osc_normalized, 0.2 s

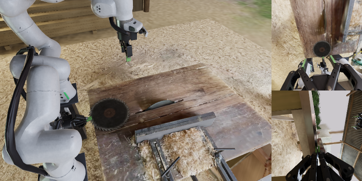R 138 15 8, 100 2 -3, 3 3 100, 4. L 423 89 379, 1 -1 -100, 2 -100 1, 88. Camera 228 -650 899, 22 66 -72, 95 -32 0

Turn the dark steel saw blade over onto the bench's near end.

[-0.009, 0.005, -0.028, 0.044, -0.007, -0.012, 1.00, -0.001, -0.002, -0.003, 0.000, 0.000, 0.000, -0.99]
